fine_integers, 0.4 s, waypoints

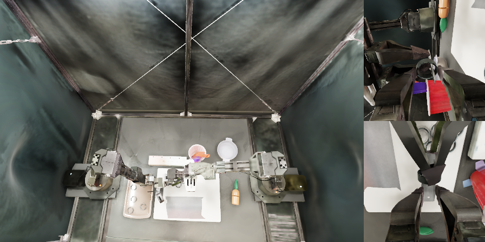R -3 -31 114, -1 1 -100, 100 2 -1, 17. L -3 5 112, 2 -100 -4, 0 4 -100, 30. Camera -219 15 1234, 45 1 -89, 2 -100 0
-296,-3051,11375,-21878,-22337,-20,1715,-336,491,11164,-137,22513,-21682,3041

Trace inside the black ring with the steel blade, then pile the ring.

-88,-3447,12775,-21959,-22418,92,0,-669,392,11350,-6,22532,-21786,1432
